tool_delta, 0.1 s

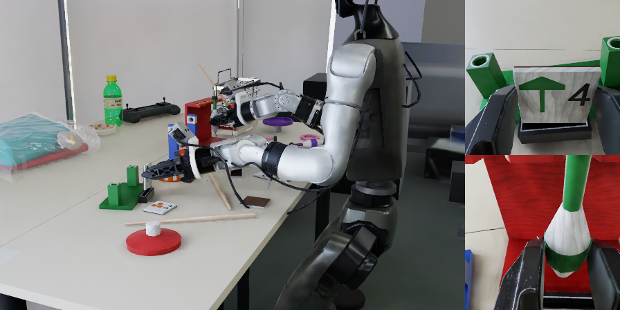R -46 329 1486, -80 35 49, 52 0 85, 25. L -167 345 1081, -96 25 10, 14 15 98, 45. Camera 400, 0 27 96, 100 0 0

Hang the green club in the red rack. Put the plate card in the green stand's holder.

R501503506499500500489 L500500500500500500489
